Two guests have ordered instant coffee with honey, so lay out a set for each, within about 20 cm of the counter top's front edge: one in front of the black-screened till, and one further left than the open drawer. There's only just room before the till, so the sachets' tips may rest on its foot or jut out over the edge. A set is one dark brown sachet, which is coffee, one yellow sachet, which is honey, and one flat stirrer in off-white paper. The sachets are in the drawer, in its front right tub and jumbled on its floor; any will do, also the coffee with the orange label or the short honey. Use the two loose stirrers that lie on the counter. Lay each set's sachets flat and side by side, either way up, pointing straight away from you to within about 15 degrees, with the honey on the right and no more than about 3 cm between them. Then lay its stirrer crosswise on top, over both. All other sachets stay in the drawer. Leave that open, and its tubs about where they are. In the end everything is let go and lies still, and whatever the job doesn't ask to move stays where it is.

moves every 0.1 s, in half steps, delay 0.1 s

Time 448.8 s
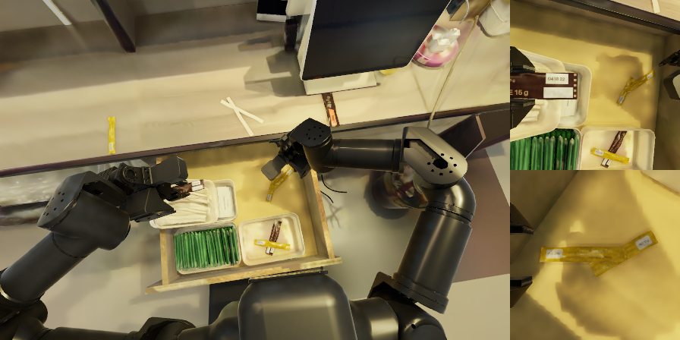C574 R534721317508600498431507572041e595625284 L447673286540591514529502404027e387626210

L383490560500442498490
L383492558500442496490
L381494560502442496490
L381496558500442496490
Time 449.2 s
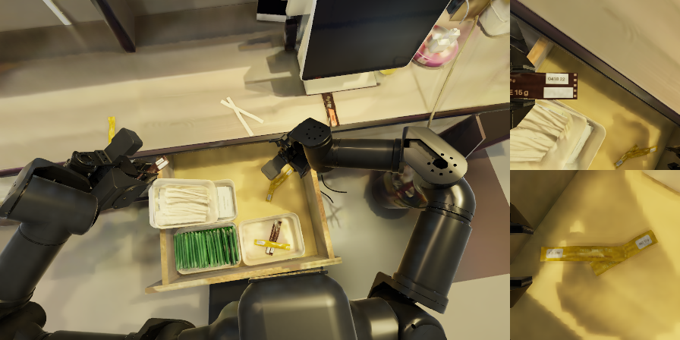C574 R534721317508600498431507572041e595625284 L422672298531590531567503426027e386626208

L383496558500442496490
L383496560500440496490
L383498560500440496490
L383502560502440496490
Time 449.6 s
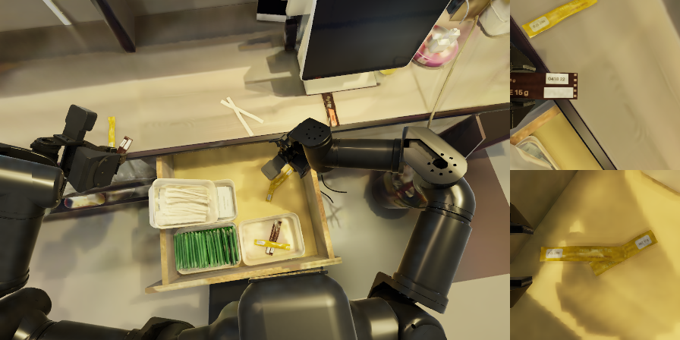C574 R534721317508600498431507572041e595625284 L396672311516590541592502460027e388626215

L383506560502440496490
L395520561500444494490e531486570
L407534562500448494490e540486576
L432542543500462498490
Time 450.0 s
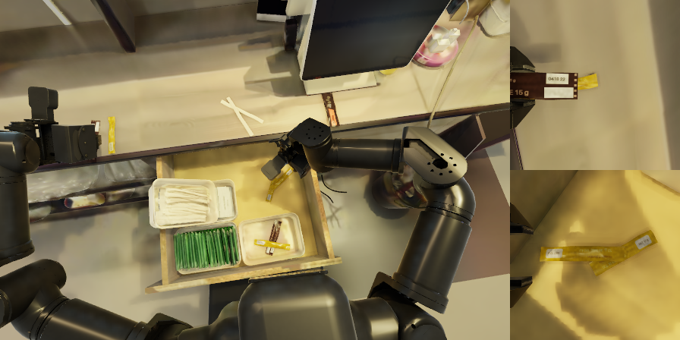C574 R534721317508600498431507572041e595625284 L374675324499589546600501500027e393625228

L467546528502476498490
L491528514500488498490
L504506506
L504496504
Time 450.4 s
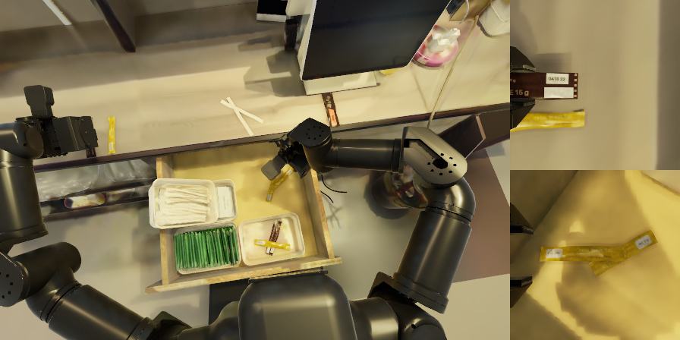C574 R534721317508600498431507572041e595625284 L366682329492589545599501516027e398627236

L504496502
L502494502
L504494502
L502496502
hold
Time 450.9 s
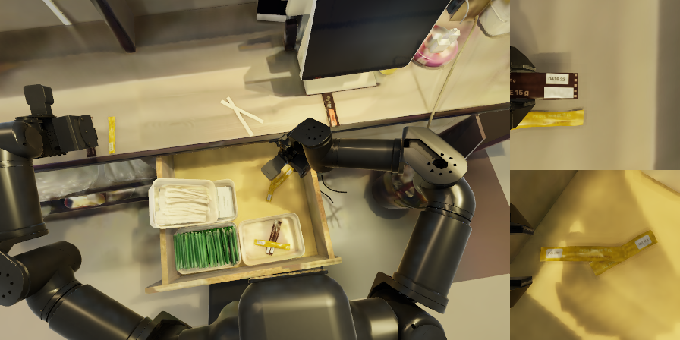C574 R534721317508600498431507572041e594625284 L367682329492589545599501516027e398626237

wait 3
R491516488512500491491 L499518512
R481532475523500481491 L497538526
R468552452529494473493 L497546516
R468562450534494468500 L496540502498500500490
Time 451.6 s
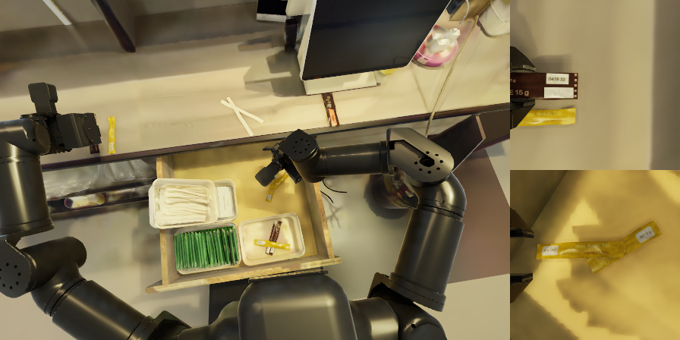C574 R531725316517598510433504574034e588626285 L367685333493589546599500516027e400627239

R478562455521494475500 L496528498
R489556471513496487500 L498522496
R504540492506500494500 L498512496
R506530496 L498510496
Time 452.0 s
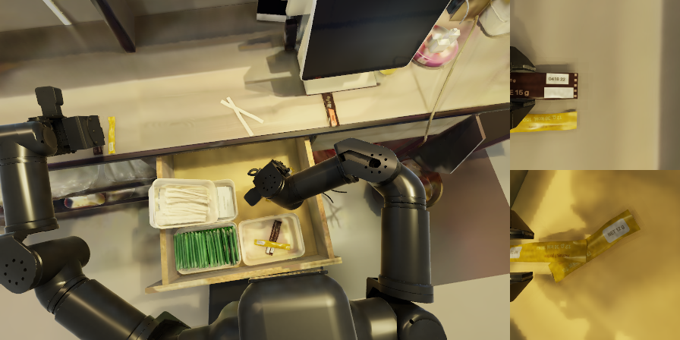C574 R527735309530592525431503573032e571633288 L367689334493589546599500515027e400629240

R506518504 L498508496
R506512502e510520498 L498508496
R504506502e510516498 L498508496
R504504498 L498508496
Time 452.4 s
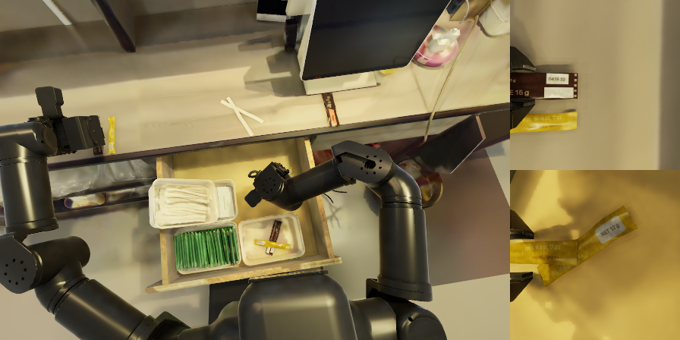C574 R528738310530592525431503572032e571636287 L367689334493589546599500515027e400629240

R504504496 L498508496
R504504496 L498506496
R504504498 L498504496
R502504498 L498504496
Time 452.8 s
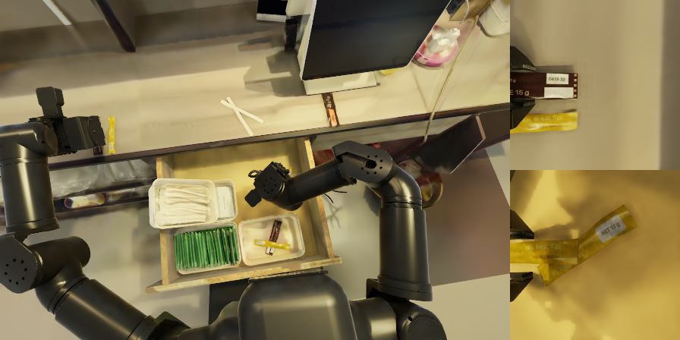C574 R528738310530592525431502573032e572636287 L367690334493589546599500515027e400630240

R502504498 L498504496
R504504498
R504504498
R502504498
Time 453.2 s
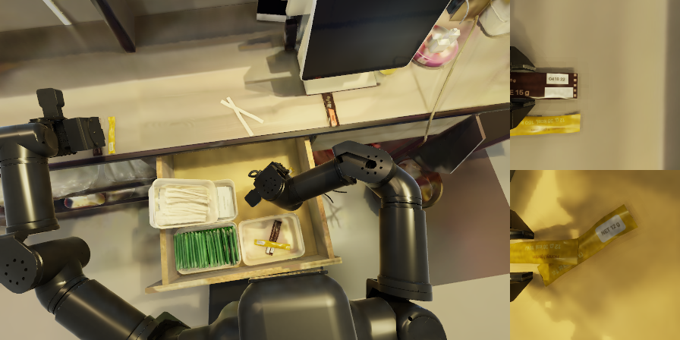C574 R528738310530592525431502573032e572636287 L366690333493589545599500516027e400630240

R504504498
R504504498
R502504498
R502504496
R504504498
R504504498
R504504498500500500478 L502498502500500500514
R504504498500500500478 L502498502500500500508
R502476492498500498485 L504472494500504500505
R500448490498500498491 L509448486498508500500
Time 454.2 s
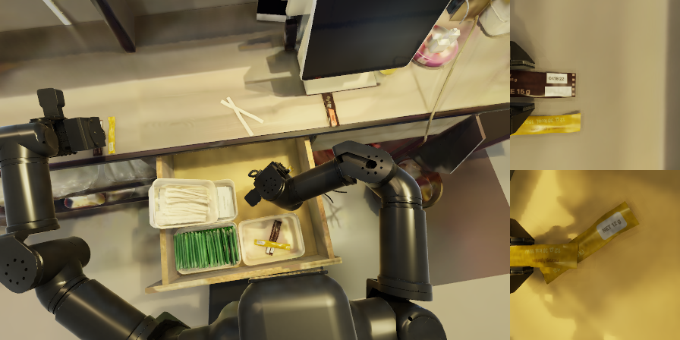C574 R528738309530592525431503573019e572635287 L367690333493589545599500515035e400629239

R492400504502494502491 L544440494496530510500
R490370508504488502491 L584450502493550520500
R491354514506480504490 L608464507491562524500
R495352516504472504490e561396477 L608470507491564526500
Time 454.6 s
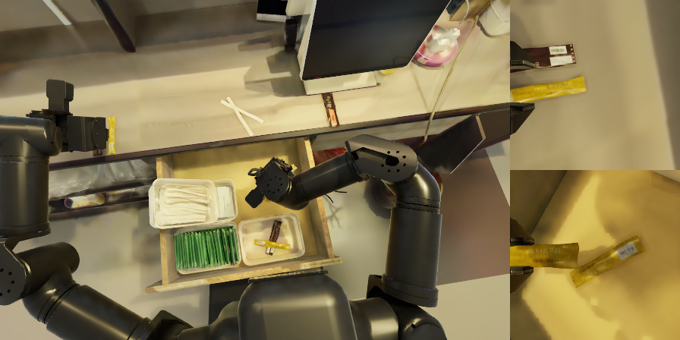C574 R528720307530592525427505569019e577622287 L378680331497591542599508490035e398624237

R511354529506466504490e582400464 L608478507491564526500
R520358537506464504490 L610480509491564526500
R547376558506464502490 L610482509491564526500e519454511
R568394577506462504490 L608482509491562526500e523452515
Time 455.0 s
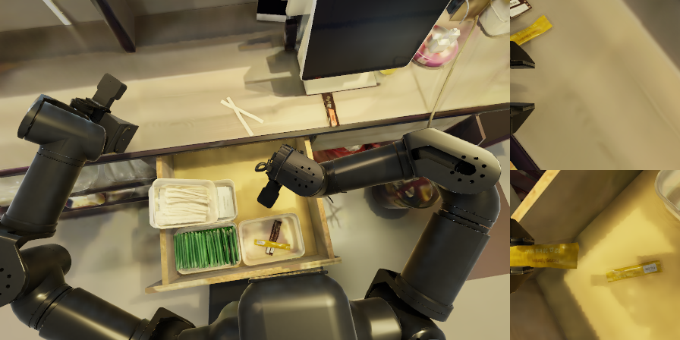C574 R531694311521593531412504547019e593605279 L401676333500593536581521446035e400618237

R590420588504466504490 L602482507491562528500
R595434597504468504490 L606484509491562528500
R599452599504470502490 L606484509491562526500
R601460601504472502490 L606484509491562526500
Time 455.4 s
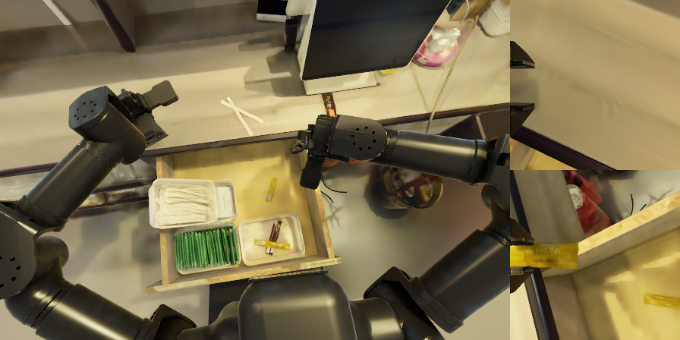C574 R547680328509593536402502520019e611600269 L424673335497595530544528415035e406610241

R603470601502472502490 L604486509493562526500
R605472603502472502490 L606486511491562526500
R597494601502474502490 L604486511491562526500
R585512598502474500490 L601484513493562526500
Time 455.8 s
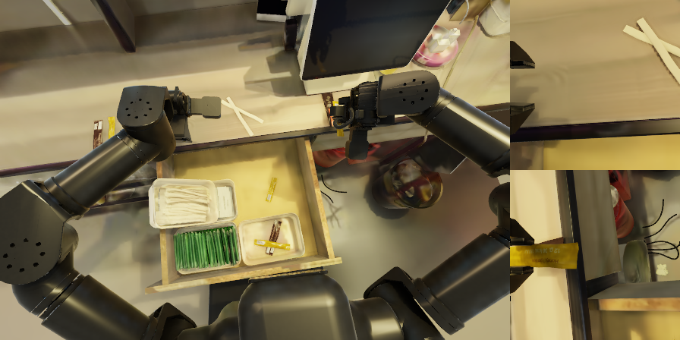C574 R567675347498593537400500496019e614602268 L447671336493597525496525403035e416603248

R553530571500484500490 L599488513493560524500
R524538549500494500490 L601488515493560524500
R505526522 L599490517493560524500
R502506508 L601494517493560524500
